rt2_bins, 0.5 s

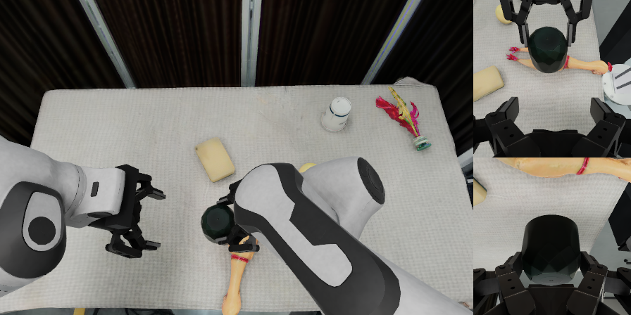R 368 76 194, -9 64 -76, -99 -14 -1, 66. L 342 194 241, 7 -51 -86, -99 -12 0, 85. Camera 216 24 886, 39 6 -92, 14 -99 0

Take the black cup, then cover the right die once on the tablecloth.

0 121 145 129 128 128 128 178 128 123 122 116 127 129 0
